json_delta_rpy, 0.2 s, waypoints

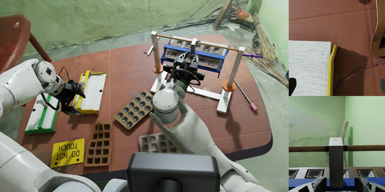R 548 -55 286, 94 -33 -4, -33 -94 0, 29. L 435 425 118, 7 -23 -97, -100 -6 -6, 82. Camera -4 -11 851, 54 17 -82, 9 -99 -14

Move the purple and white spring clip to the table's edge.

{"right": {"position": {"x": -5.9, "y": 3.6, "z": 0.2}, "rotation": {"roll": -0.2, "pitch": 0.1, "yaw": 0.6}, "grip": 0.36}, "left": {"position": {"x": -0.2, "y": 0.2, "z": -0.2}, "rotation": {"roll": 0.7, "pitch": -0.2, "yaw": -0.6}, "grip": 1.00}}
